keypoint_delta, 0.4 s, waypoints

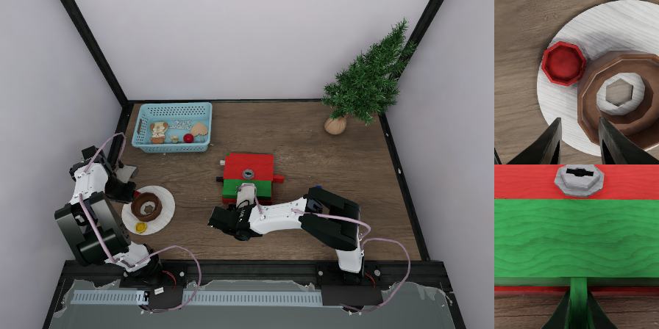R -24 901 399, 5 64 77, 100 0 -6, 10. L -427 871 406, 3 99 13, 99 0 -17, 26. Camera 952, -2 85 52, 100 2 0

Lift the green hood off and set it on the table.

R500471500510501499491501500 L528489486533486528529490548
